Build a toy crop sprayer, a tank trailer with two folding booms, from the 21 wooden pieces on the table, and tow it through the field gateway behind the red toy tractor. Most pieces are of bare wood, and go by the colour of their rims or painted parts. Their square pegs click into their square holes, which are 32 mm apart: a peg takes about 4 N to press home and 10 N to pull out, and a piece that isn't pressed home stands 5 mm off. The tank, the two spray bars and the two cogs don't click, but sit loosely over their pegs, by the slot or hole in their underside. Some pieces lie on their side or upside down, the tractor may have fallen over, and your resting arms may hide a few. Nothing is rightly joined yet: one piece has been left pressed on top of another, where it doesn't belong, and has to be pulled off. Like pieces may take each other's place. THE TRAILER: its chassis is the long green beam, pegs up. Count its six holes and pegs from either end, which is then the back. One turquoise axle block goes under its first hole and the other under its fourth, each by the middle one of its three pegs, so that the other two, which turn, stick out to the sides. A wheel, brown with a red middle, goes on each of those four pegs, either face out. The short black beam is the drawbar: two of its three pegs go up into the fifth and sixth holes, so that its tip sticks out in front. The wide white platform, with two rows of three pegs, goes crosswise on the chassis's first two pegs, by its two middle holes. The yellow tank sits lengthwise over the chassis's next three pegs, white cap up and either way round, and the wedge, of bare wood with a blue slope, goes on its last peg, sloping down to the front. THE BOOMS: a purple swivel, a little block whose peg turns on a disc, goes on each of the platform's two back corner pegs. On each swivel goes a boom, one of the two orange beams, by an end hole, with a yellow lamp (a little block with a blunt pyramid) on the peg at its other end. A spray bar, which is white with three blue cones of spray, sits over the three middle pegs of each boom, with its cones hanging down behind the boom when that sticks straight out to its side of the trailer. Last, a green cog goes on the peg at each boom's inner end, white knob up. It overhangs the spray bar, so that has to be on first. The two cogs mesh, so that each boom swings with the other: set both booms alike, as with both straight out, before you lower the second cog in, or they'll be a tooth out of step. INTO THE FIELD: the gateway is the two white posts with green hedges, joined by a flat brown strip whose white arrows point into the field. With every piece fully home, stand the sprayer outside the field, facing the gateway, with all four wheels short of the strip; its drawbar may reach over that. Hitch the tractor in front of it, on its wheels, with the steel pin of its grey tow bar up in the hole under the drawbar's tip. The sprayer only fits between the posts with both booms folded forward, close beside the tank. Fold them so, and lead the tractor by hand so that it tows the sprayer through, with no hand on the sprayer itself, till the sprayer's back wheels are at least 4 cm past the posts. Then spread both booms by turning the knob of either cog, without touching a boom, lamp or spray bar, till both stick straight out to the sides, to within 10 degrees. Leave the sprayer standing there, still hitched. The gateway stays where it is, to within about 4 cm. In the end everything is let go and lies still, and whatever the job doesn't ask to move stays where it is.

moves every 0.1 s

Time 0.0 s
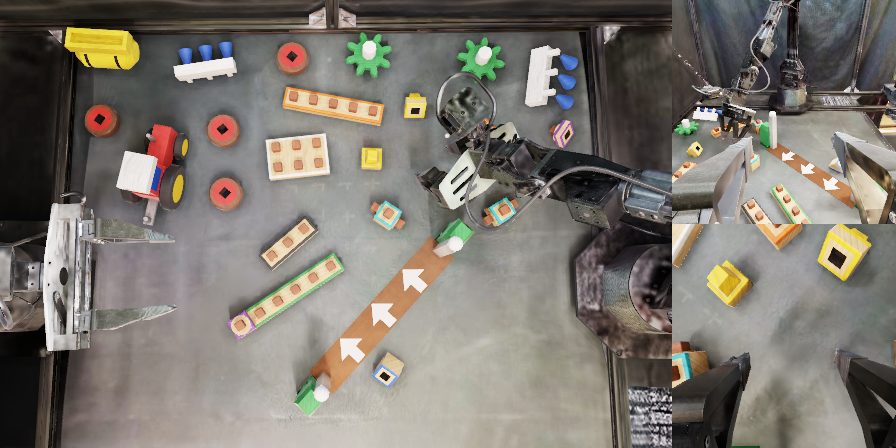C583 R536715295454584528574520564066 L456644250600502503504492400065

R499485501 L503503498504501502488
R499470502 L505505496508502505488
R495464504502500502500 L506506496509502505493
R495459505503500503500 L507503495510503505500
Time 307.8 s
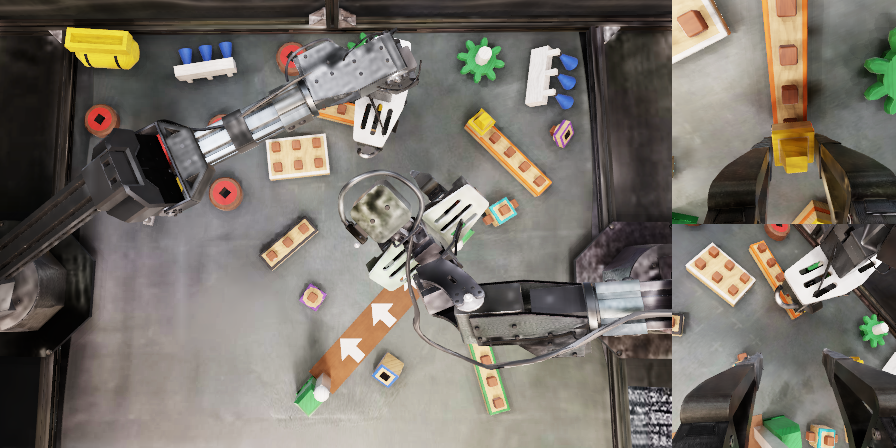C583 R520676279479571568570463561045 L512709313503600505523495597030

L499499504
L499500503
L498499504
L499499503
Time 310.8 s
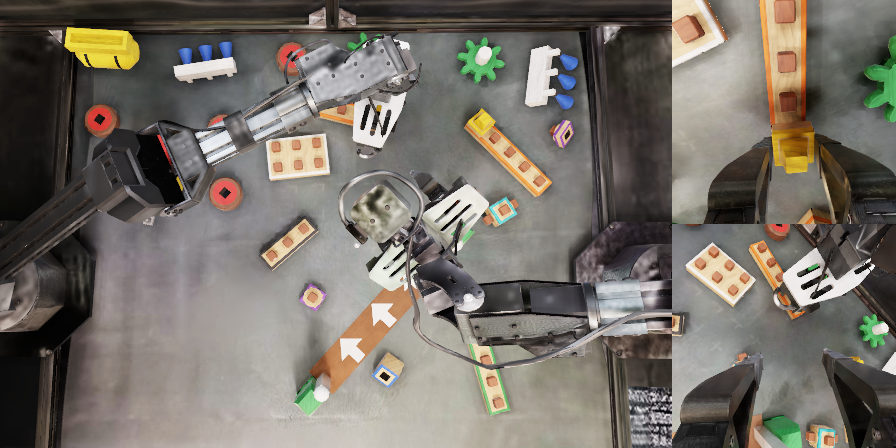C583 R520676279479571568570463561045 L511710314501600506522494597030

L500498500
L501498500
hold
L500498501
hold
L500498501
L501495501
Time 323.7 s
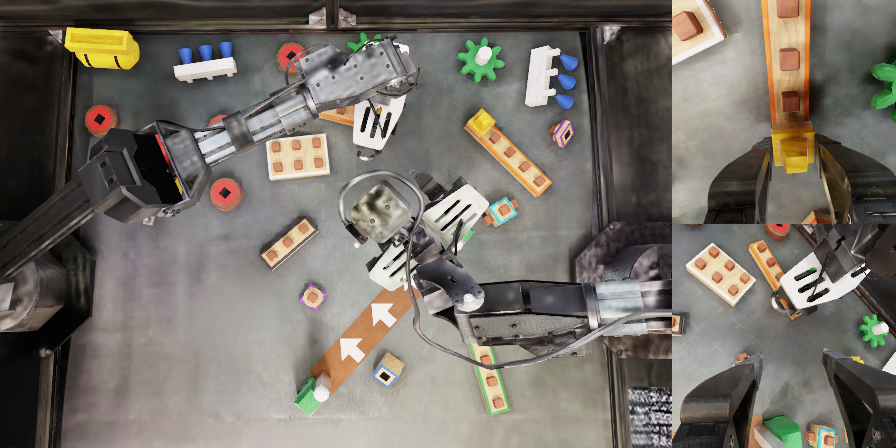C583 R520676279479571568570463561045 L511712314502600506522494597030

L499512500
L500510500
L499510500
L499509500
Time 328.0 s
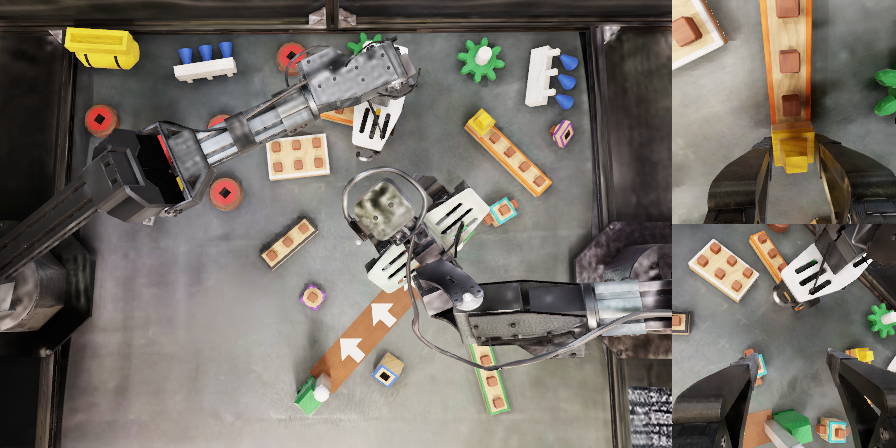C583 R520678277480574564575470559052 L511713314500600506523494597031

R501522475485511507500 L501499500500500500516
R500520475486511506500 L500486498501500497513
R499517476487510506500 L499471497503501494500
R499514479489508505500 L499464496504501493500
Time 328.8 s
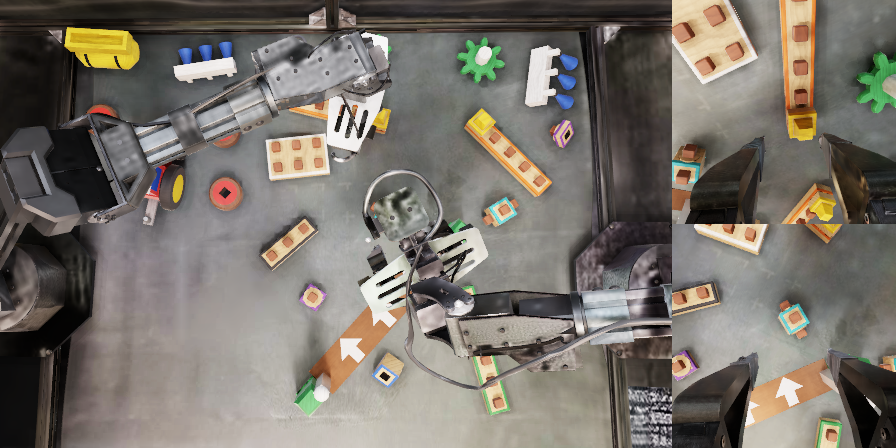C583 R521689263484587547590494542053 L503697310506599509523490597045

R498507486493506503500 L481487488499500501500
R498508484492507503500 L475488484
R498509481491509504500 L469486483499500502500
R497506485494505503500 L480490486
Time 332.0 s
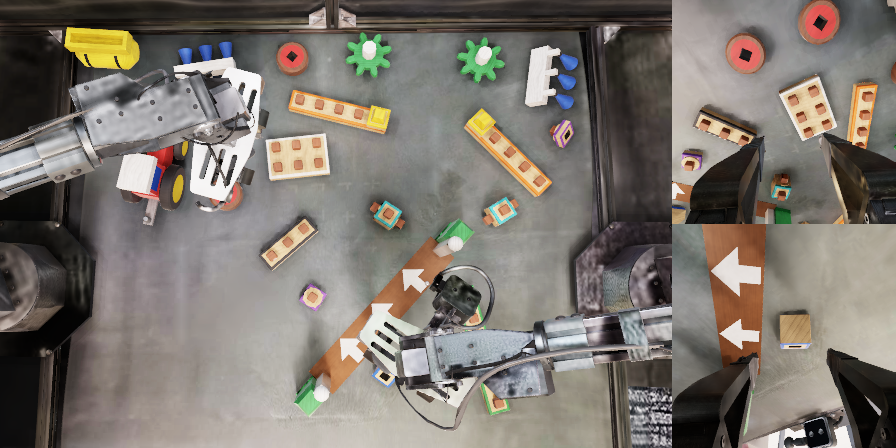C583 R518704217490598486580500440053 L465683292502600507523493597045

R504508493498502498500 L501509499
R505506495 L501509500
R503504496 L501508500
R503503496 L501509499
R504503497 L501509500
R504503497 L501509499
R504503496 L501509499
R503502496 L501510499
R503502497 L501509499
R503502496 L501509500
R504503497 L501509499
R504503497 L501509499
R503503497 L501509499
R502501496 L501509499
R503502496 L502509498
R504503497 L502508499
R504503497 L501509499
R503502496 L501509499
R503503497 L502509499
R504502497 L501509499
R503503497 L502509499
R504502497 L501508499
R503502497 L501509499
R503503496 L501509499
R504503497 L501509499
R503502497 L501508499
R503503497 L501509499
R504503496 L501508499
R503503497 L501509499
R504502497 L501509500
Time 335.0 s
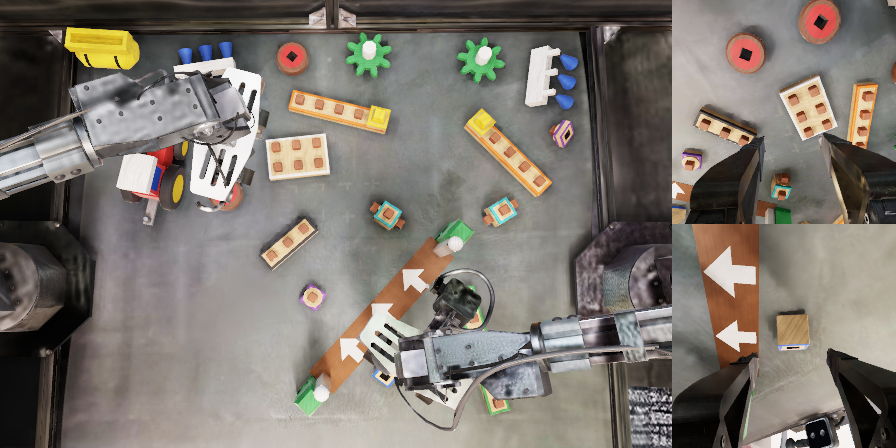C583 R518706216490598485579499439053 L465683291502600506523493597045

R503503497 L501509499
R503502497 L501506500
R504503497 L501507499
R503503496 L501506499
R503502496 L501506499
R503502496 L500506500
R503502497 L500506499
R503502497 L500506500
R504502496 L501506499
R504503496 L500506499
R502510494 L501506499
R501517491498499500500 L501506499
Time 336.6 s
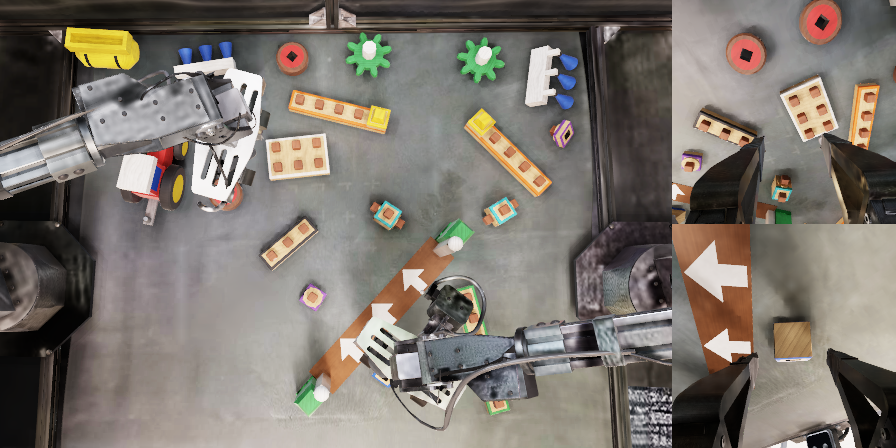C583 R517712214489598484579499438053 L465683291502600506523494597045

R503511495 L500506500
R502508496 L500506500
R504510496 L501506499
R504511495 L501505500
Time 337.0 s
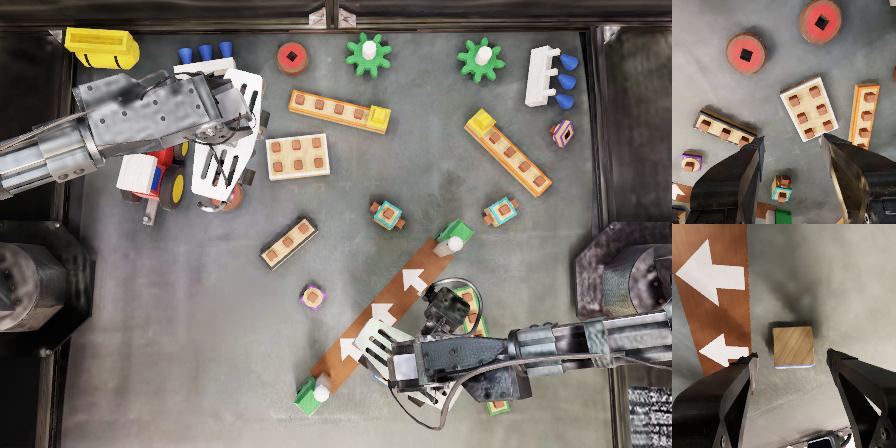C583 R517716213489598484579499438053 L465683291502600506523494597045

R504511495 L501505499
R504510496 L501506499
R504507497 L501506499
R503504497 L501506499
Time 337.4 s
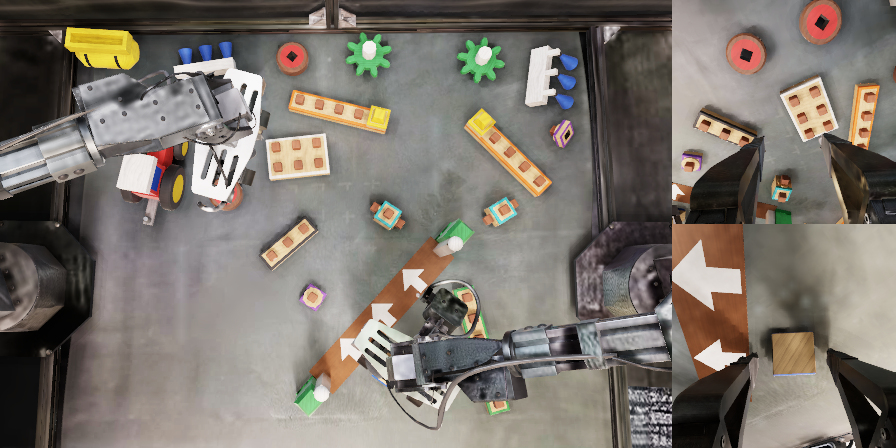C583 R516718213489598484579499438053 L465683291502600506523494597045

R504503498 L501506499
R504503497 L501506499
R504502497499499500460 L501505499
R505503497499499499460 L501506499
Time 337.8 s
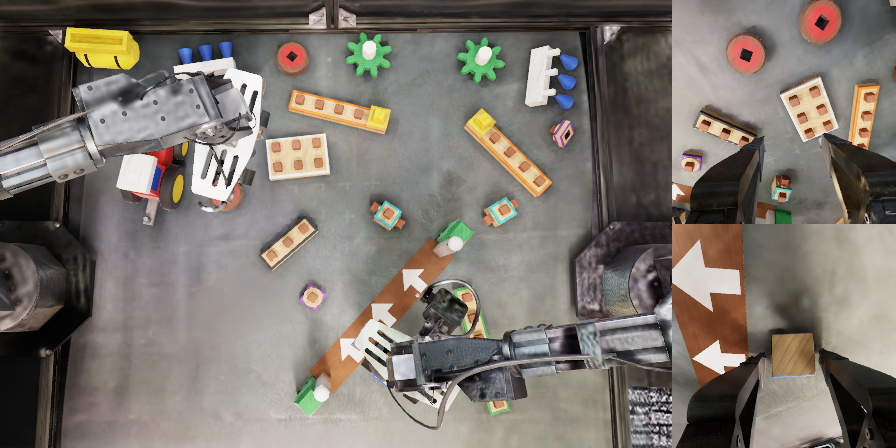C583 R517718213489598484579499439035 L465683291502600506523494597045

R504502498499499499460 L500506499
R503502497500499499470 L501506499
R504503497500499499470 L500506499
R504501497499499499470 L501505499
R504502497 L500506499
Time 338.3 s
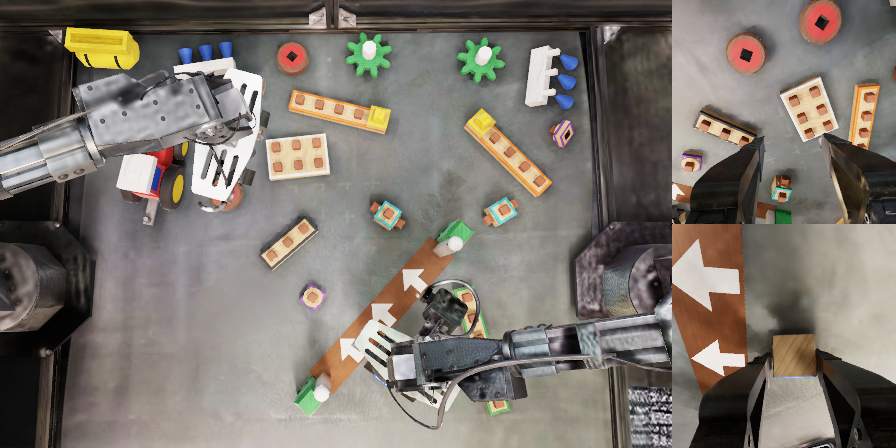C583 R517718212489598483579499439031 L465683291502600506523494597045

R504501498 L501506499
R503501499 L500506499
R504502498 L500506499
R503502498 L501506499
R503502498 L501505500
R503502498 L501506500
R503501499 L501506500
R503502499 L500507499
R503501499 L500506499
R503502499 L501506499
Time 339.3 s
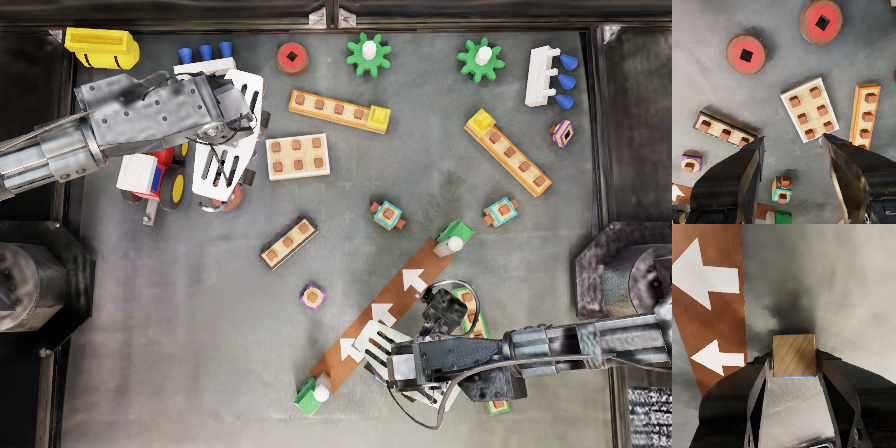C583 R517718212489598483579499439031 L465684291501600506523494597045

R503501499 L501503500
R503501498 L500504499
R503502498 L501503500
R504502498 L501503499
R503502499 L501502499
R504502497
R503502498
R503501498 L501502500
R504502498
R503501499
R504502498
R503501498
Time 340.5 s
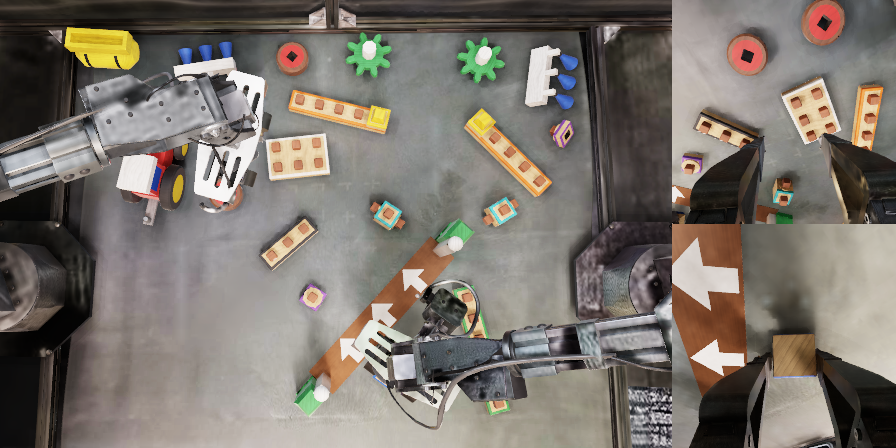C583 R517718212489598483579499439031 L465685291501600505524495597045

R504502498
R503502499
R504502498
R503502498
R503502498
R503500498
R503502498
R504502498
R503502499
R503502499
R503502499
R504502499
R503501498
R501486500502497501490 L505498492499504497507
R500472502504494503490 L511496486497509494507
R498473501503495504490 L508496487497508495500
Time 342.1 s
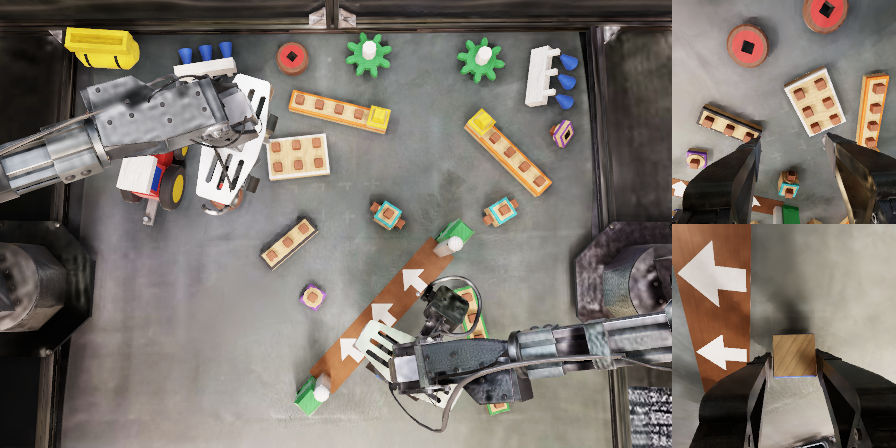C583 R517714214489598486582501442031 L468685289504600503528496596051

R499477502506491506490 L510494481497511493500
R503482506510487506490 L513492476496515491500
R502479508512484508490 L516490471496518489500
R502479508512484508490 L516489469496518488500
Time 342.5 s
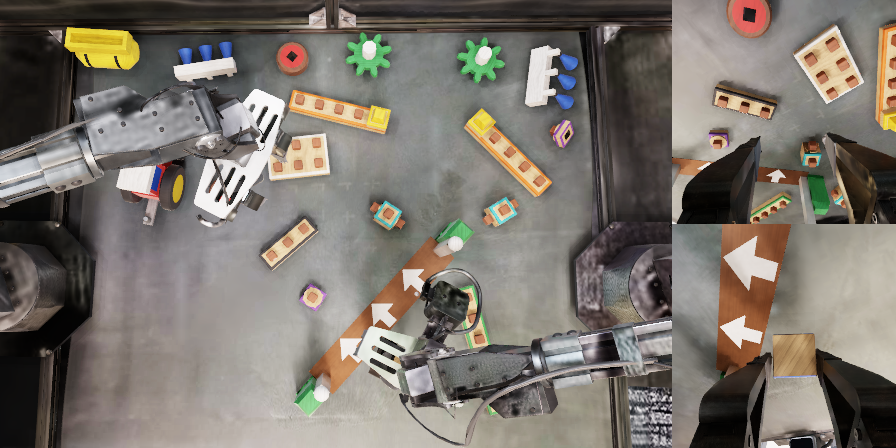C583 R517709216484598494587512453031 L472683284513599498542496591051

R501478508513483509490 L515489469496517488500
R501478509513483508490 L515488470497517488500
R501478509514483508490 L515488470498517487500
R500477509514484508490 L515486469498517487500
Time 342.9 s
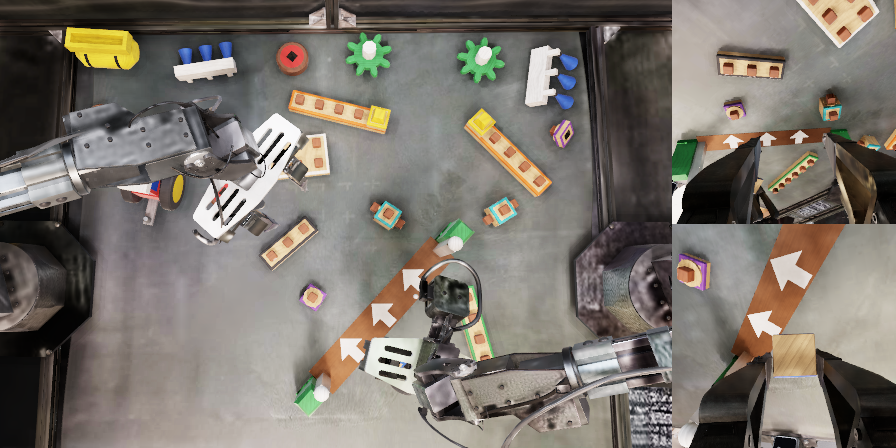C583 R517702221473596507593528476031 L480678274529595490561490579051

R500476507514483509490 L514484471498516486500
R500477508515483508490 L513485471498515486500
R498476508515484509490 L513482471499515485500
R498474507515484509490 L512482470499515485500
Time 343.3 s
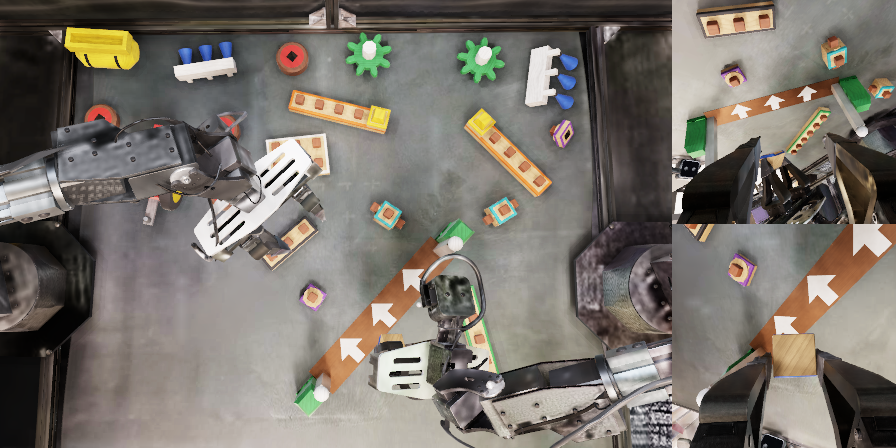C583 R516694224460590517591540499031 L486673265542589481572480566051

R498473506515484509490 L512479470500515484500
R497472505515484509490 L513480470501515484500
R498472505515485509490 L511479471501514484500
R498471504516485509490 L510477473501513483500
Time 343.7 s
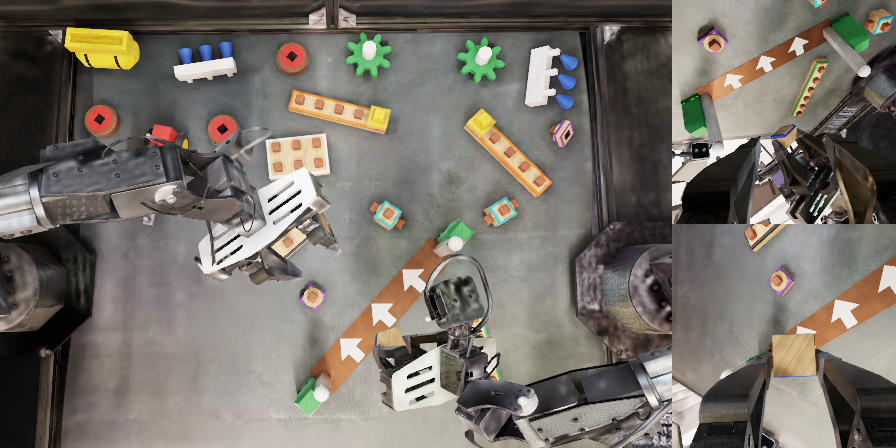C583 R514684227447581524584549522031 L492666256554580474578464552051

R498470504516485509490 L509476473502512483500
R498469502516485509490 L509475475502511482500
R498469502516485509490 L508475474503511482500
R498468502517486510490 L507475475503510482500
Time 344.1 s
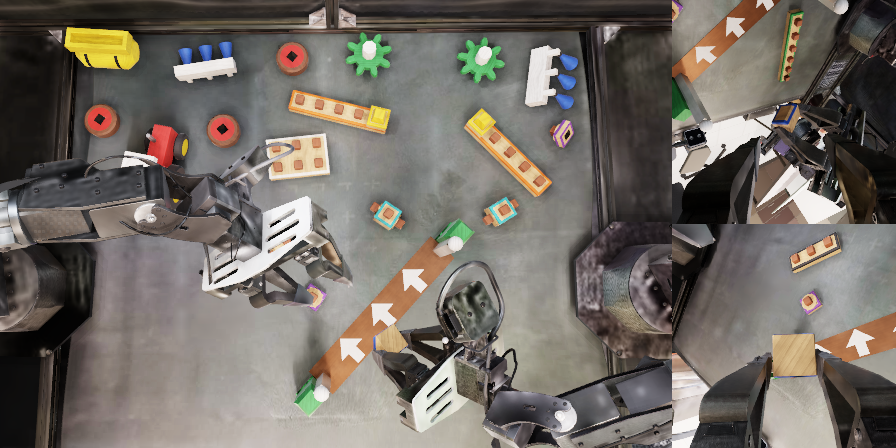C583 R512674229434570527573552545031 L497658248566568468575446539051

R499468500517486510490 L507474476504510482500
R499468499517486510490 L506472477504509481500
R500466498517486510490 L505472478505508481500
R501467498517487510490 L504471479505507481500
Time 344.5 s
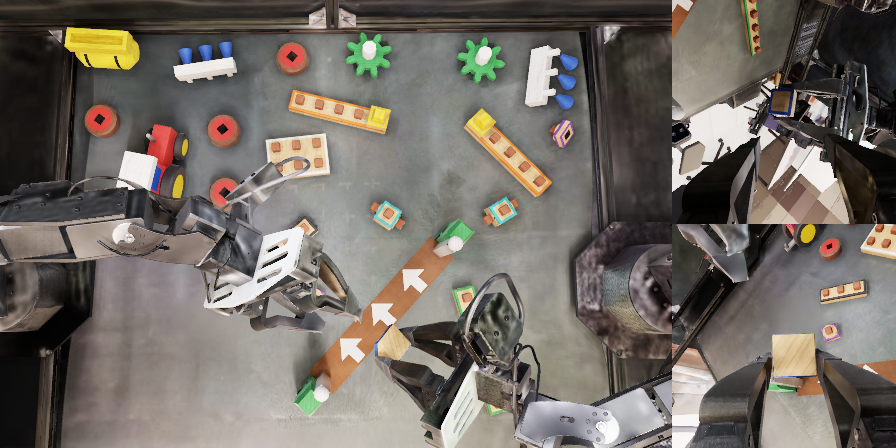C583 R511661230421555528558550564031 L500648240576554463564428526051

R501473497514490508490 L506482484503505486500
R501483496509493505490 L508492488501502492500
R501491497507495503490 L509500493501501496500
R501494498506496502490 L508504493
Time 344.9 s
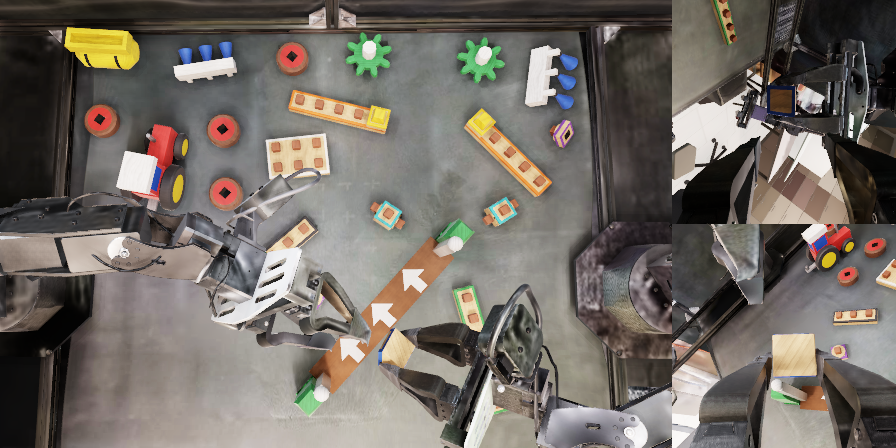C583 R511655230416546527550548572031 L503643236579547462558422523051

R501495497505496502490 L508503494501501497500
R501495497504497502490 L509500496501500497500
R500494497504497502490 L509499496501500497500
R501497497504497501490 L508500496501501497500
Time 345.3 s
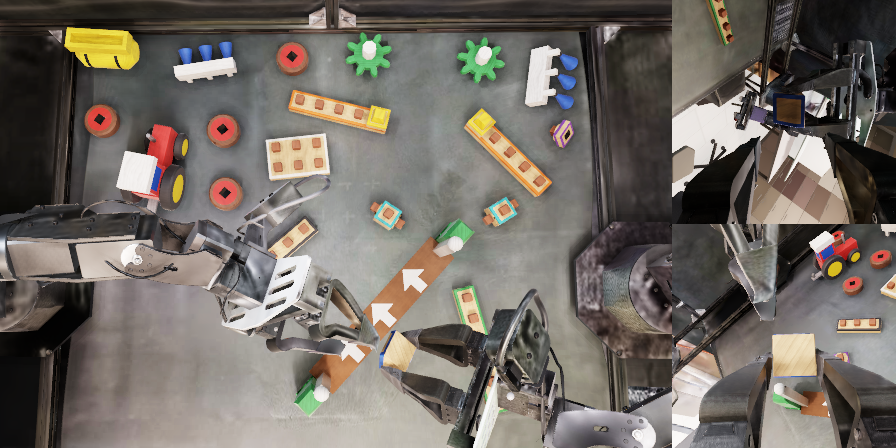C583 R511652230414543527546547575031 L505645235580546462557421523051

R501499498503498500490 L506498497502501497500
R501501498503498499490 L505498499
R501501498 L503497500
R500502498 L503498500
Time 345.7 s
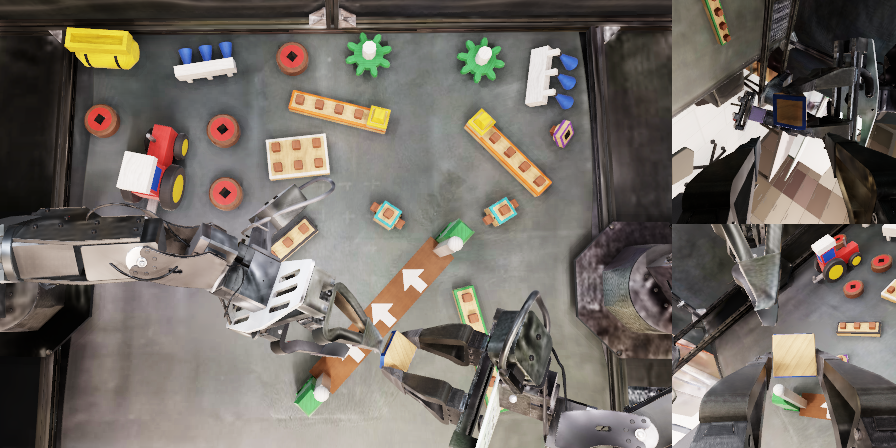C583 R511652230413542526545545577031 L506645234580545461556420522051

R500502497 L502498499
R501502497 L502499500
R500502498
R500502498 L502499499
R500502497 L502499499
R501502498 L502498501
R500501498 L502498500
R500501498
R501502499
R500502497 L502497499
R500502498 L501499499
R500502498
R500502498
R500501498 L501498501
R500501497
R500502497
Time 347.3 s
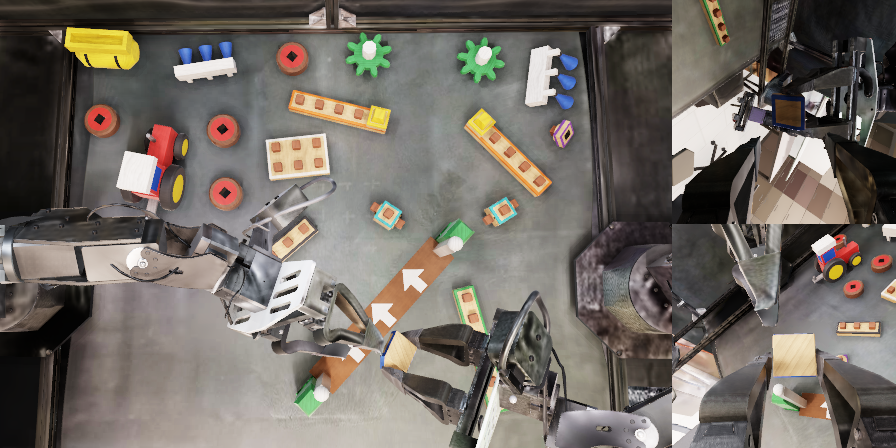C583 R511652230413542526545545577031 L506644234581545462555419521051

R500502498
R500502498
R501501497
R500501498
R501502498
R500503497
R500502498
R500502499
R501502499
R501502499 L503504499
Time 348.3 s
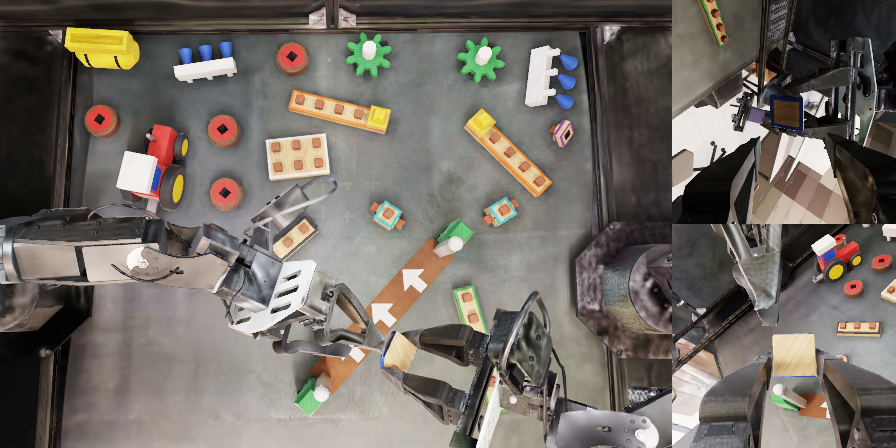C583 R511652230413542526545545577031 L507644234581545462555419521051

R500503497 L505505499
R500502498 L507506499
R500502497 L505504499
R501502498 L504504499500499500500
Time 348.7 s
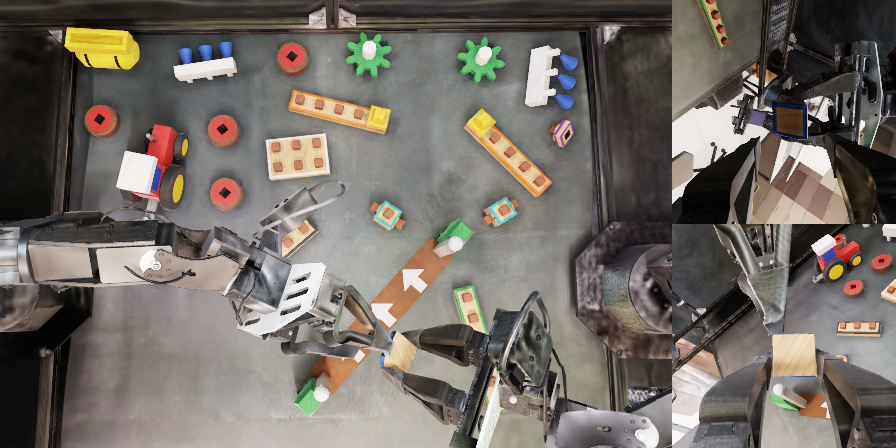C583 R511652230413542526545545577031 L508646234581545462555419521051

R500501497 L505503499
R500502499 L505506498
R500502498 L505506499500499500500
L503504500
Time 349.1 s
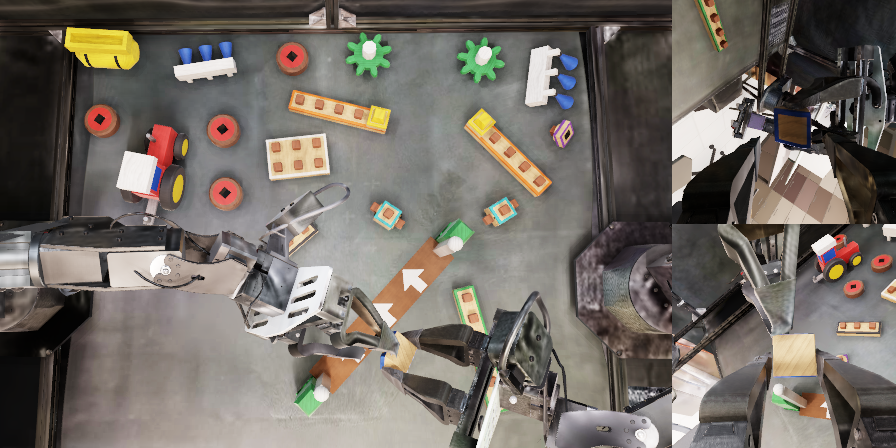C583 R511652230413542526545545577031 L510648233582544463554419521051

R500502498
R500502498
R500502499
R501502498
R500502498 L500498499
R500502498
R501502498
R500502499
R500502498 L500498500
R500502498
R500502498
R500502498
R500502498
R500502497 L503503498
R500501498 L507505498501500499500
R500502497 L509505498
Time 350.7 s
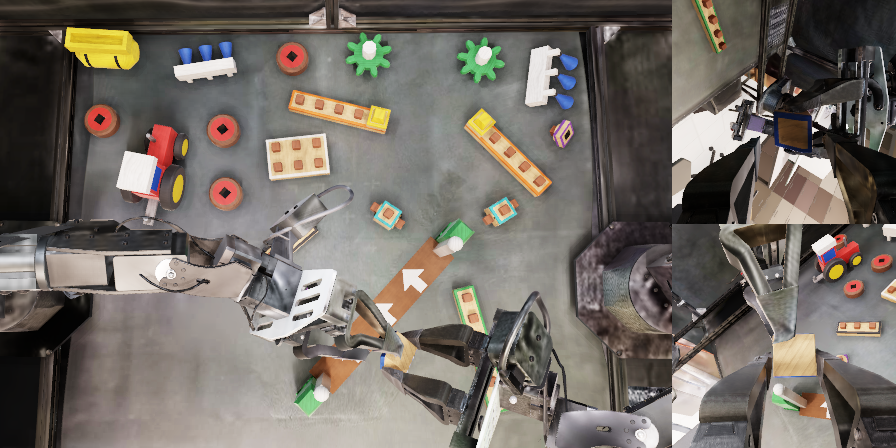C583 R511652230413542526545545577030 L512648233582544463553418521051

R500502498 L507504498
R500502498 L507505498
R500502498 L507503497
R500502498 L508503497
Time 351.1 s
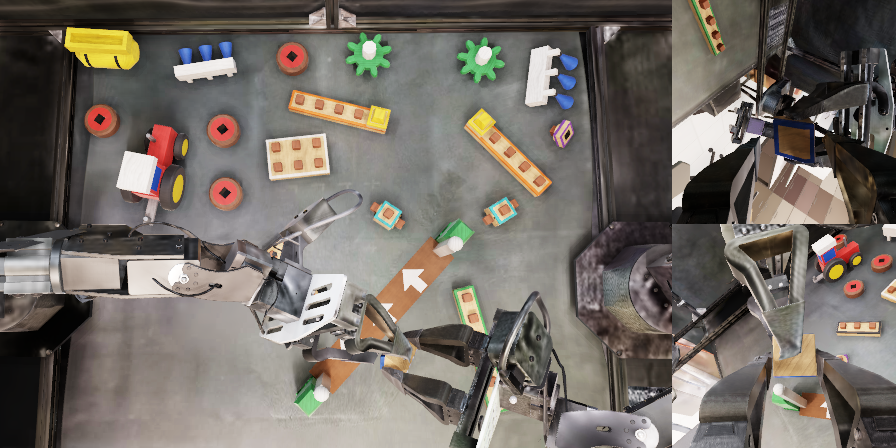C583 R511652230413542526545545577030 L514650232582544463553418521051

R500502498 L507503497
R500503498 L504502498
R500502498 L502501499
R500502498
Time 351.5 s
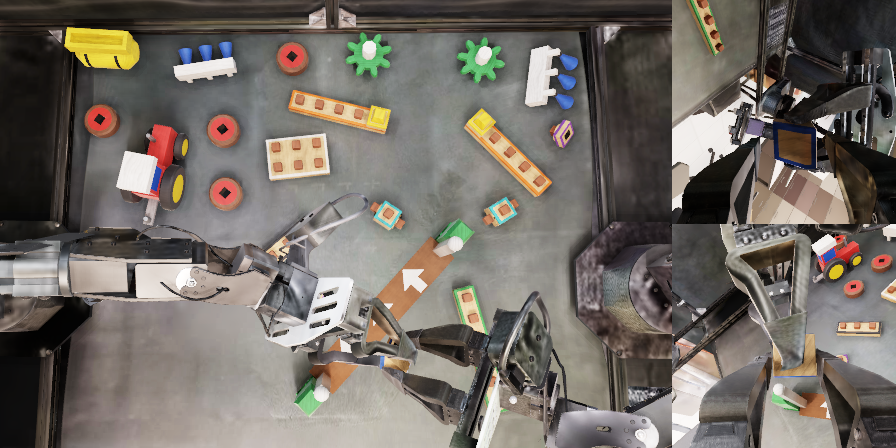C583 R511652230413542526545545577030 L515650231582544463553418521051

R500502498
R500502498
R500502498
hold
R500502498
R501502498
hold
R500501498
R500502499
R500502500
hold
R500502499
R500502499
hold
R500502499
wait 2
R500502499 L500500501500500500460
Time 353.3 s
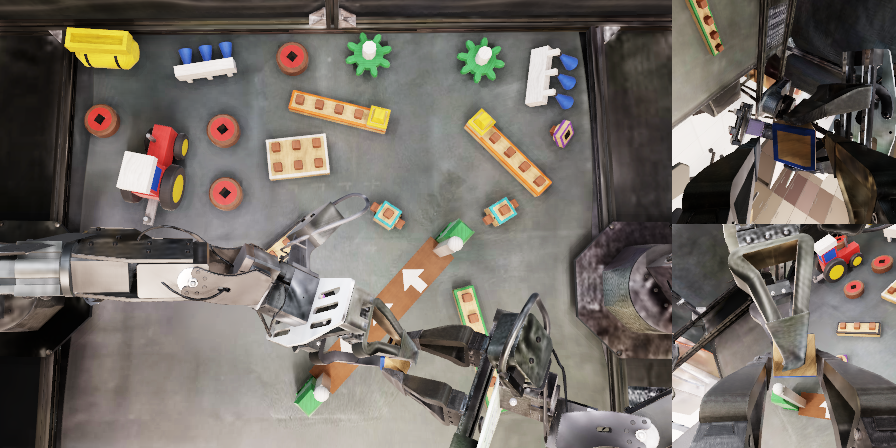C583 R511652230413542526545544578030 L515650231582544463553418520045

R500502499 L500501501500501500460
R500502499 L500501501500500500462
R500502499 L500500501500500500470
L499500500500500500470
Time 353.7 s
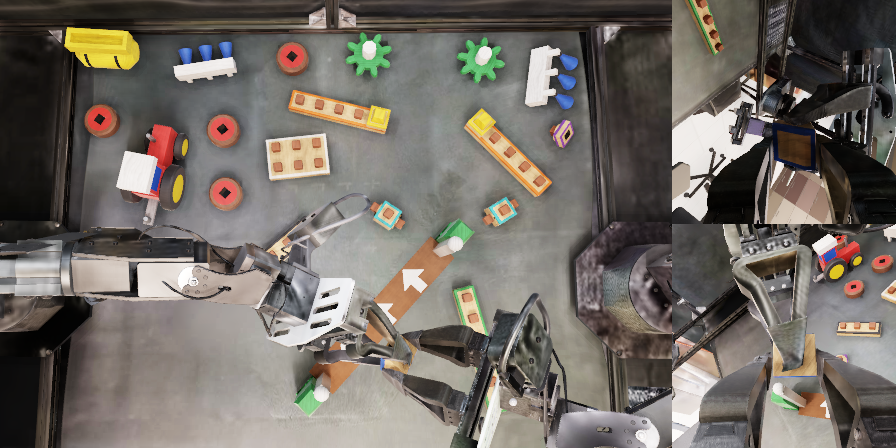C583 R511652230413542526545544578030 L515650231582544463553418520031

L500500501500500500470
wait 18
L500498502
L500499501
hold
hold
hold
R500501501500500500516
R501500500500500500516
R500500500499500500513
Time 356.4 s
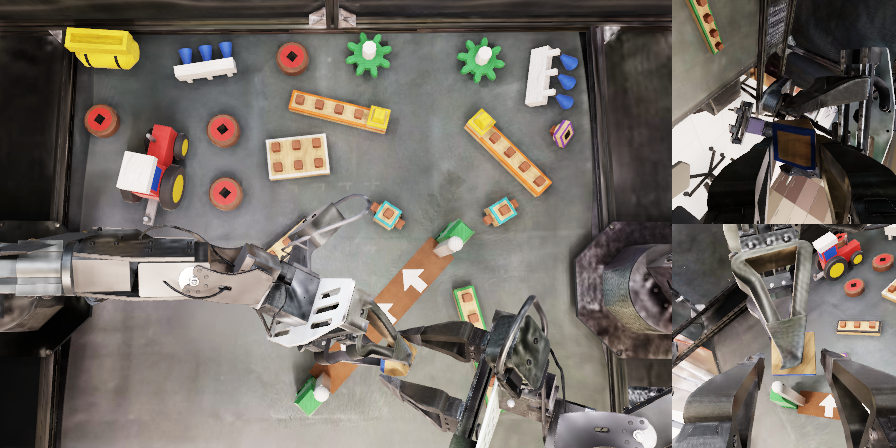C583 R511653229413542526544544578043 L515650231582544462553418520031

hold
R500497501
R500497501
R500496502
R508494499
R514492497
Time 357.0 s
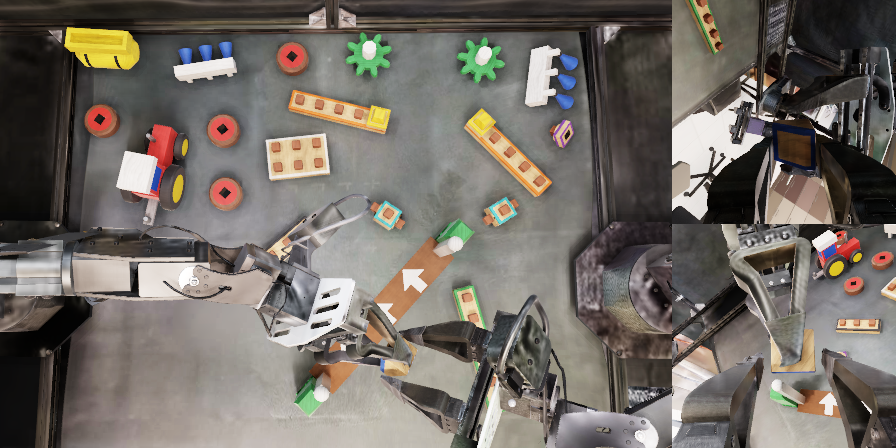C583 R512653229413543526545544578044 L515651231582544463553418520031

R516489496
R515490495
R513491498
R510491498
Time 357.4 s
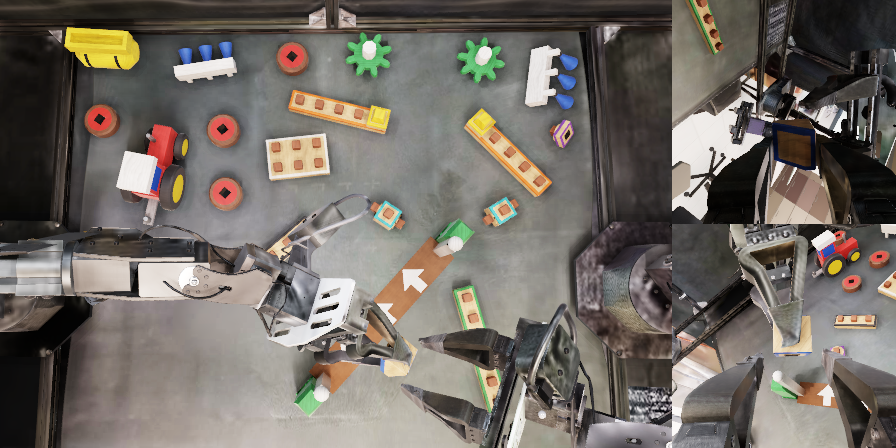C583 R517650227413543525545544578044 L515651231582544463553418520031

R509493498
R509494498501499500500
R509492498
R508493499
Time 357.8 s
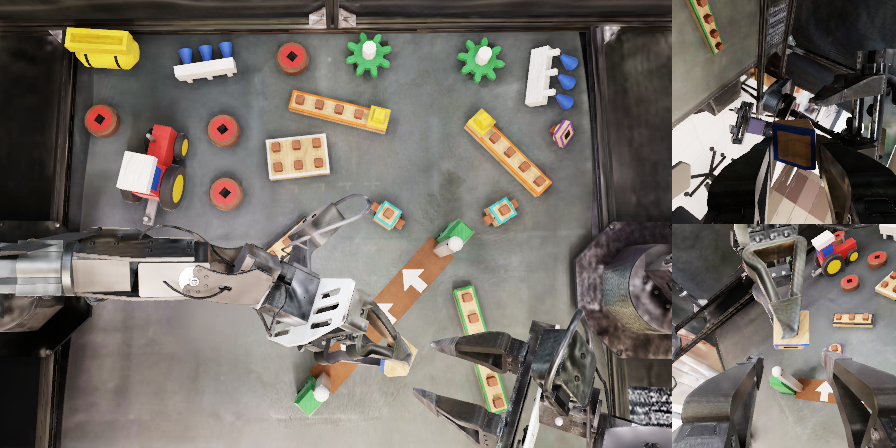C583 R519649227413543525544543579044 L515651231582544463553418520031

R505496499
R503496500
R502497500
R502498500
R501497500
R501496500
R501497500
R501496501
R501497500
R501496500
R501497500
R500498500
hold
R500498500
R501498499
R501498500
hold
R500497500
R501498499
R500498501
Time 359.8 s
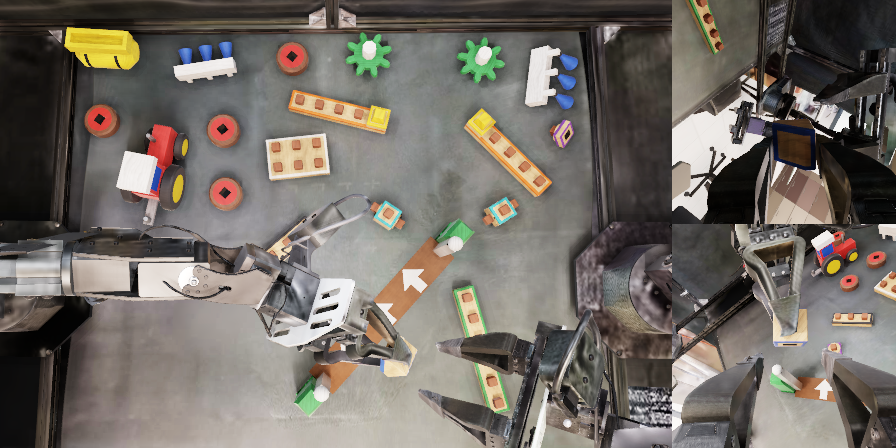C583 R520649227413543525544543579044 L515650231582544462553418520031

R511498501 L501508502505502501490
R521496501 L501517503510505502490
R527499502501500500500 L502528505515508505490
R527502504500499499500 L502538508517509507490
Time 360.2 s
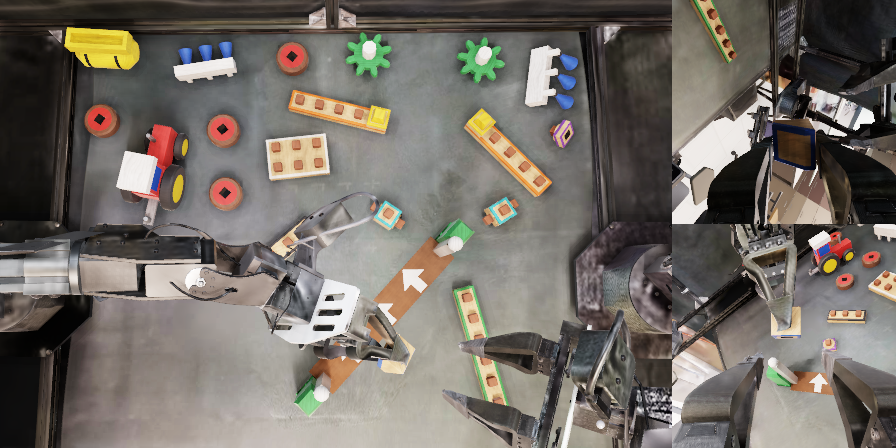C583 R527648227413542525543543579044 L515655232578550463556417505031

R517501504 L502541511518509508490
R507501503 L501541512518510508490
R502502502 L500541513518510508490
L499541516518510508490
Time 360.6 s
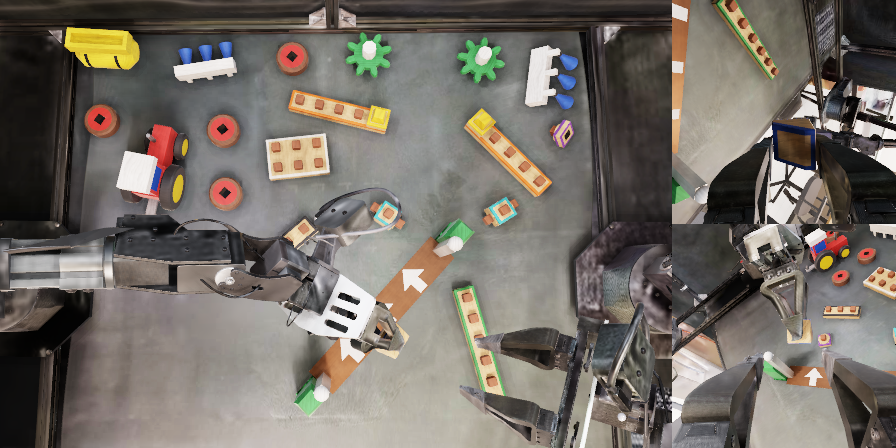C583 R530648228413543524543543579044 L515667235569564466562424480031

L498541517518510508490
L497541518517510509490
L496540520517509509490
L495539521518509509490
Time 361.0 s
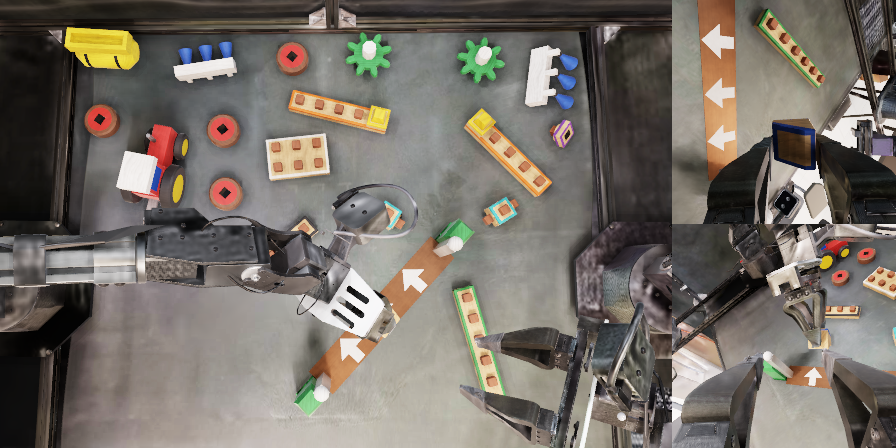C583 R531648228413543524543543579044 L514679240558577473564436457031

L495537523518510509490
L494537524517510510490
L493535526517510510490
L492535526517509510490
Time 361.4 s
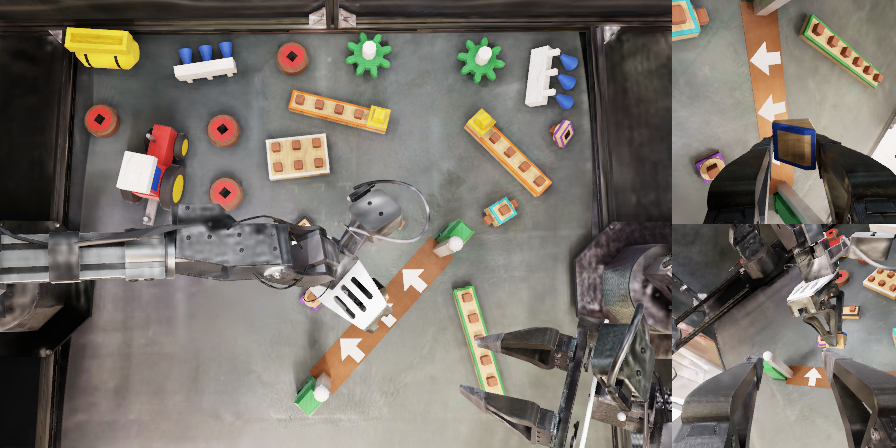C583 R531648228413543524543543579044 L512689248546587483563455437031

L492534528517509510490
L492532529517509511490
L491531530517509511490
L490530531517509511490
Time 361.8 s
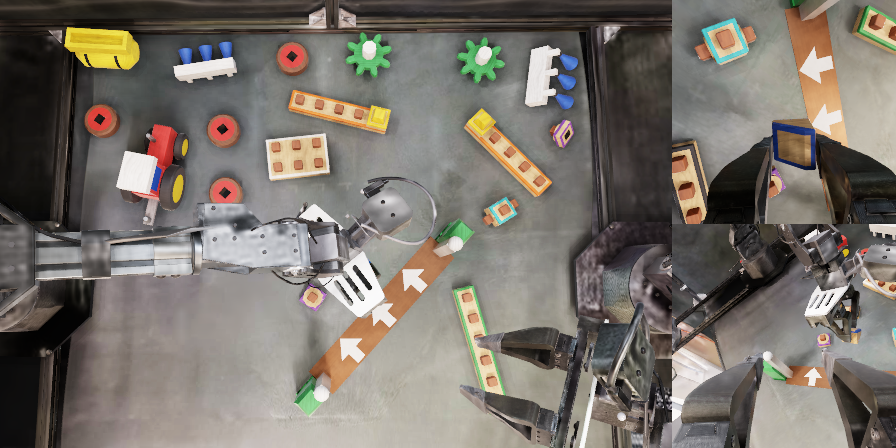C583 R531648228413543524543543579044 L510699256534594497558476422031

L492527530515508510490
L493525527513507509490
L495520523511506507490
L496514515507503505490
